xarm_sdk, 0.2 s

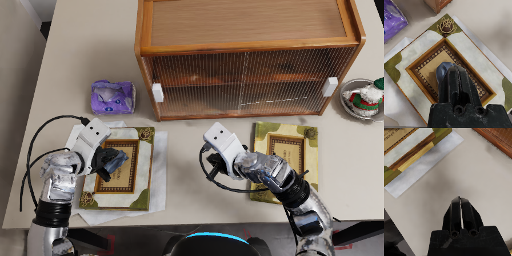R 297 39 95, 35 60 -72, 86 -51 -1, 0. L 285 269 120, 53 -40 -74, -60 -80 0, 0. Camera 2 5 860, 44 10 -89, 11 -99 -6
right.set_servo_cartesian([297.4, 38.7, 95.5, -179.1, -43.9, 58.7])
right.set_gripper_position(0)
left.set_servo_cartesian([285.1, 268.7, 120.4, 179.7, -42.1, -36.7])
left.set_gripper_position(0)

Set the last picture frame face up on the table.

right.set_servo_cartesian([297.4, 10.9, 97.0, -177.8, -44.8, 56.2])
left.set_servo_cartesian([291.0, 232.3, 117.0, 179.3, -43.6, -40.0])
